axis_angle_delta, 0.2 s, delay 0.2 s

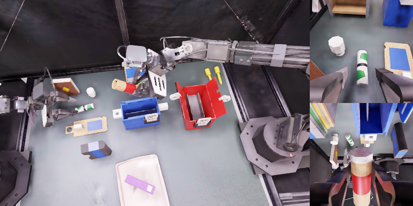R 193 -15 199, -1 72 -70, -100 0 1, 29. L 240 227 46, 15 -80 -58, -98 -17 -1, 42. Camera -122 -38 732, 43 -6 -90, -14 -99 0

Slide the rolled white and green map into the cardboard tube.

right gripper: 1.8
left position: 0.1 -0.1 -1.7; rotation: -0.24 0.69 0.69 0.2; gripper: 4.2
